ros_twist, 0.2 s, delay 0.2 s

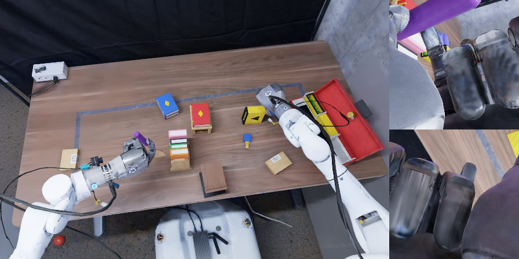R 615 -305 135, 30 -40 -87, -95 -8 -30, 53, tips -58 -134 241, -54 -197 241, -25 -147 137, -3 -149 134, 15 -155 126. L 487 184 230, 93 -20 -30, -9 -93 34, 14, tips -67 156 224, -70 181 226, -35 153 129, -16 156 127, 5 164 120. Camera 117 77 1038, 43 -8 -90, -18 -98 0

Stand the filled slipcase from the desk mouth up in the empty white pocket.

right_twist: {linear: {x: -0.003, y: 0.018, z: -0.004}, angular: {x: -0.64, y: -0.21, z: -0.19}}
right_gripper: {position: 0.055}
right_thumb: {thumb_x: 0.000, thumb_y: 0.000, thumb_z: 0.000}
right_index: {index_x: 0.000, index_y: 0.000, index_z: 0.000}
right_middle: {middle_x: 0.000, middle_y: 0.000, middle_z: 0.000}
right_ring: {ring_x: 0.000, ring_y: 0.000, ring_z: 0.000}
right_little: {little_x: 0.000, little_y: 0.000, little_z: 0.000}
left_twist: {linear: {x: 0.000, y: 0.000, z: 0.000}, angular: {x: 0.00, y: 0.00, z: 0.00}}
left_gripper: {position: 0.000}
left_thumb: {thumb_x: 0.000, thumb_y: 0.000, thumb_z: 0.000}
left_index: {index_x: 0.000, index_y: 0.000, index_z: 0.000}
left_middle: {middle_x: 0.000, middle_y: 0.000, middle_z: 0.000}
left_ring: {ring_x: 0.000, ring_y: 0.000, ring_z: 0.000}
left_little: {little_x: 0.000, little_y: 0.000, little_z: 0.000}
